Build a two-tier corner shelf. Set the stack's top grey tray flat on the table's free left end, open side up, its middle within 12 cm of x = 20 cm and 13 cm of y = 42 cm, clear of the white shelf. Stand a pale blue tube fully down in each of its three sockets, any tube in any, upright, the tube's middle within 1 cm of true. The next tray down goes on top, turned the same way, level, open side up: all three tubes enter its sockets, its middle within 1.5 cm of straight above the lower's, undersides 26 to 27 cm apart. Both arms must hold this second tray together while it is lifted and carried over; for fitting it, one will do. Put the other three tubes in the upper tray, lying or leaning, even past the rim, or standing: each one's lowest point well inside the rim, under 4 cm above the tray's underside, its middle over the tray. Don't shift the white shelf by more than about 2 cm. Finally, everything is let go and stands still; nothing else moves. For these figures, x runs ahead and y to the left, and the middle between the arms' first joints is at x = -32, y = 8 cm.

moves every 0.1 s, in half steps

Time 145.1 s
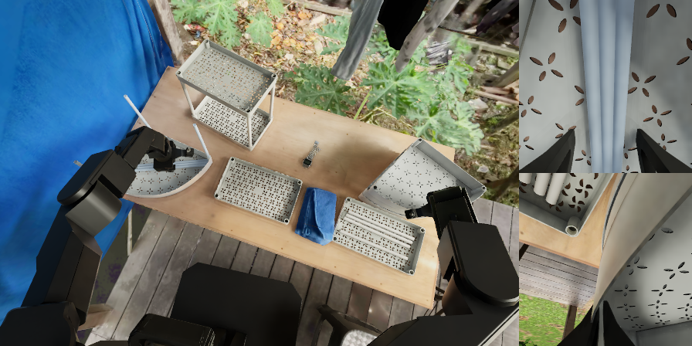C570 R634722297534594506484499599003e590626246 L412752349500600499507499400050e391658295

R496504501
R496504501
R496504501
R494504501
R496502501
R496502501
hold
R496502501
hold
L500502500500498500494
L500500500500498500494
L502500498500500500489
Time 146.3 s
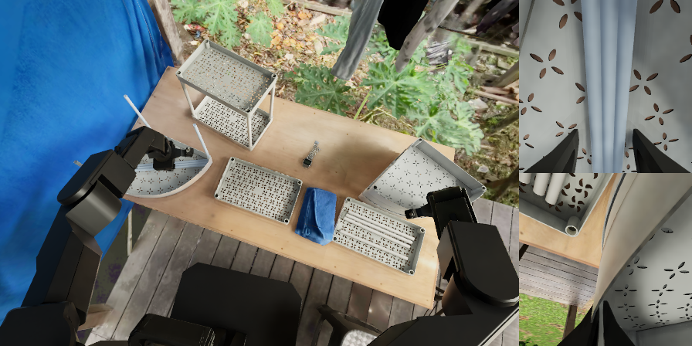C570 R634722297534594506485499599003e590626246 L412752349499600500508500400042e391658295

L504500499500500500489
L508502498500500498489
L506500499500500498489
L506500499500500498489
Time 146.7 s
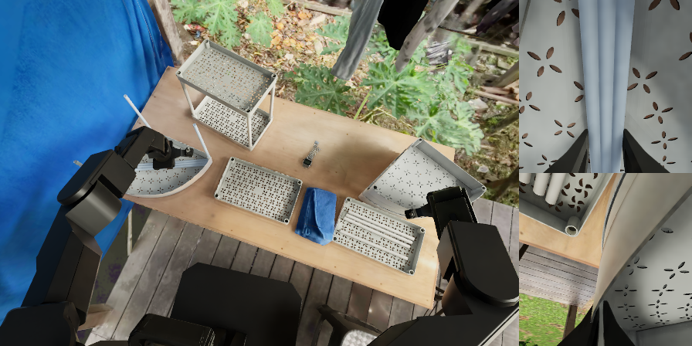C570 R634722297534594506485499599003e590626246 L411752349499600500508500400027e391658295

L506500499500500498489
L506500499500500498494
L506500499500500498494
L506500499500500498494
